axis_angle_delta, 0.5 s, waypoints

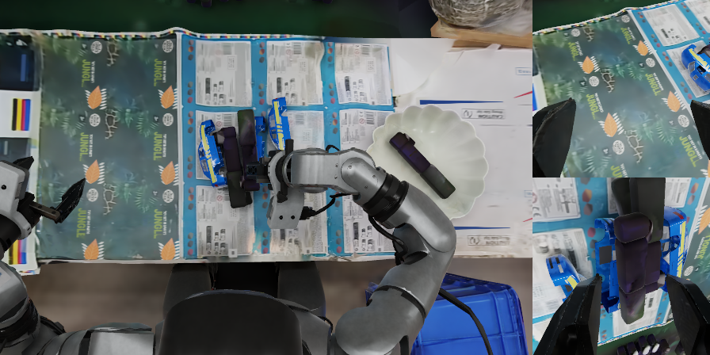R 247 -32 108, 12 35 -93, -4 94 35, 45. L 228 279 198, 73 -33 -60, -37 -93 6, 80. Camera 143 3 872, 12 -5 -99, 0 -100 5

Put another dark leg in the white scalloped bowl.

right position: -0.1 0.5 0.0; rotation: 0.01 -0.38 0.92 1.3; gripper: 4.6
left position: 0.0 0.0 0.0
